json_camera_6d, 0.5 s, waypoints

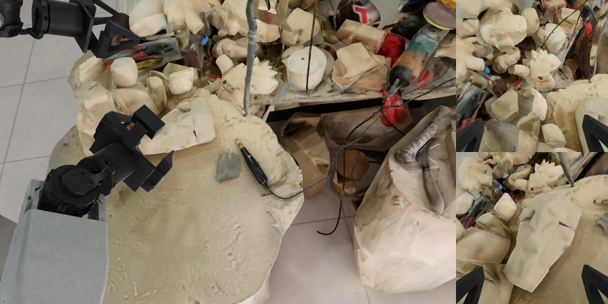R -141 -25 638, 33 -41 85, 73 68 4, 89. L -203 -242 689, 74 -10 67, 53 70 -48, 89. Camera 657, -12 -49 -86
{"right": {"position": [-0.141, -0.025, 0.638], "rotation": [0.600, -0.606, -0.523, 0.728, 0.684, 0.042], "gripper": 0.089}, "left": {"position": [-0.203, -0.242, 0.689], "rotation": [0.420, -0.710, -0.566, 0.530, 0.698, -0.482], "gripper": 0.089}}

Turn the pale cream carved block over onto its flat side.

{"right": {"position": [-0.137, 0.001, 0.644], "rotation": [0.621, -0.616, -0.485, 0.708, 0.706, 0.010], "gripper": 0.089}, "left": {"position": [-0.203, -0.242, 0.689], "rotation": [0.420, -0.710, -0.566, 0.530, 0.698, -0.482], "gripper": 0.089}}
